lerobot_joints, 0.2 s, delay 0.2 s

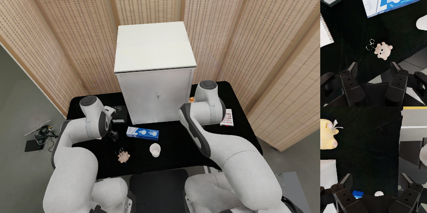R joints 1 -41 1 -154 -1 112 45, 321 -246 296, -4 -2 -100, -100 -2 4, 85. L joints 12 -40 -12 -160 -9 118 -7, 314 250 251, -4 -1 -100, -50 -86 3, 62. Camera -106 -26 1125, 57 -2 -82, -7 -100 -2
{"right_j1.pos": 0.7, "right_j2.pos": -40.6, "right_j3.pos": 0.8, "right_j4.pos": -154.3, "right_j5.pos": -0.8, "right_j6.pos": 111.7, "right_j7.pos": 45.4, "right_grip.pos": 100, "left_j1.pos": 12.2, "left_j2.pos": -39.5, "left_j3.pos": -11.9, "left_j4.pos": -159.7, "left_j5.pos": -9.0, "left_j6.pos": 118.0, "left_j7.pos": -7.2, "left_grip.pos": 72}

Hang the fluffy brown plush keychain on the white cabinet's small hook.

{"right_j1.pos": 0.7, "right_j2.pos": -40.6, "right_j3.pos": 0.8, "right_j4.pos": -154.3, "right_j5.pos": -0.8, "right_j6.pos": 111.7, "right_j7.pos": 45.4, "right_grip.pos": 100, "left_j1.pos": 18.7, "left_j2.pos": -39.3, "left_j3.pos": -21.7, "left_j4.pos": -167.1, "left_j5.pos": -16.9, "left_j6.pos": 127.4, "left_j7.pos": -39.3, "left_grip.pos": 58}
